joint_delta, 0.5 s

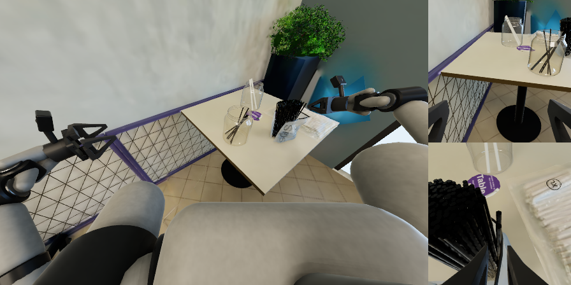R joints -7 71 19 -106 64 45 -29, 596 -408 203, 78 35 -53, 35 -93 -10, 16. L joints 33 38 76 -121 55 30 -82, 372 425 231, 75 -66 -6, -66 -75 1, 89. Torso joints 520. Base. Camera 65 58 498, 70 1 -72, 1 -100 0

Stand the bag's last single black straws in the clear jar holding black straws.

R436459423539459495503501 L500500500500500500500499 B500500500
